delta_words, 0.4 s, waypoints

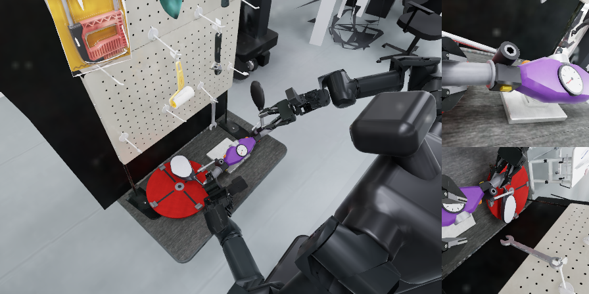R 176 777 739, -85 52 -3, -21 -28 94, 44. L -34 974 597, -16 43 89, 50 81 -30, 29. Camera 1069, 0 79 62, 100 0 0

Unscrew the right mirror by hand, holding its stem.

R right 28 down 19 away 11 tipnear 27 cw 32 tipright 12 open 1 L right 0 tipaway 0 close 29
